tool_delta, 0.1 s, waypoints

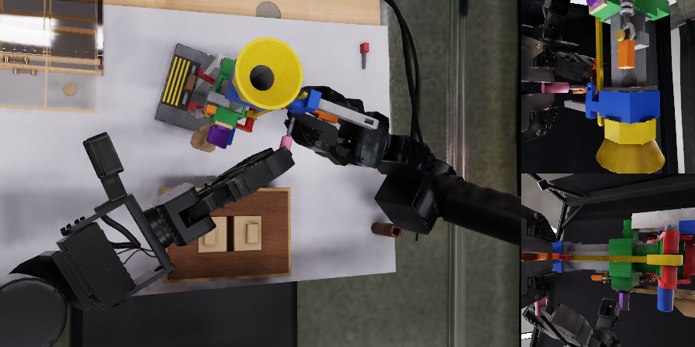R 241 591 110, -90 -38 23, -26 5 -96, 8. L 204 571 43, 87 -2 50, 1 -100 -6, 13. Camera 876, 30 95 4, 95 -30 0

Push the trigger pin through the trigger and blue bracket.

R502501499500500500492 L500500500500500500487
